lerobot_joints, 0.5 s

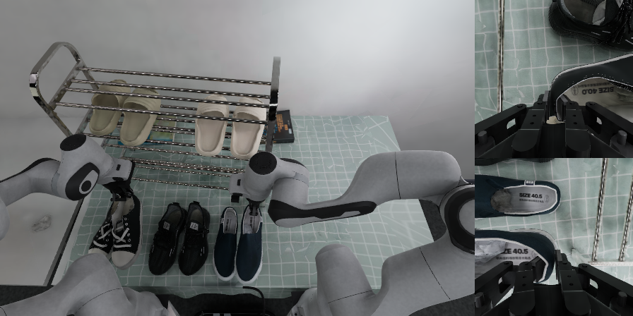R joints 102 -51 -74 -156 -63 123 -52, 329 -90 161, 9 4 -100, 99 -10 9, 8. L joints -57 -42 75 -153 44 129 30, 385 370 163, 1 -13 -99, -100 7 -2, 9. Camera -84 -36 1091, 55 0 -83, -2 -100 -1
{"right_j1.pos": 101.5, "right_j2.pos": -50.6, "right_j3.pos": -73.6, "right_j4.pos": -155.5, "right_j5.pos": -63.4, "right_j6.pos": 122.9, "right_j7.pos": -52.1, "right_grip.pos": 10, "left_j1.pos": -56.6, "left_j2.pos": -41.9, "left_j3.pos": 74.6, "left_j4.pos": -152.7, "left_j5.pos": 43.9, "left_j6.pos": 128.7, "left_j7.pos": 30.3, "left_grip.pos": 10}

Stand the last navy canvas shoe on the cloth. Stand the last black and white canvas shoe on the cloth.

{"right_j1.pos": 111.2, "right_j2.pos": -48.7, "right_j3.pos": -89.5, "right_j4.pos": -152.0, "right_j5.pos": -73.9, "right_j6.pos": 129.8, "right_j7.pos": -55.9, "right_grip.pos": 0, "left_j1.pos": -74.2, "left_j2.pos": -36.7, "left_j3.pos": 93.6, "left_j4.pos": -149.0, "left_j5.pos": 48.4, "left_j6.pos": 139.0, "left_j7.pos": 33.7, "left_grip.pos": 0}
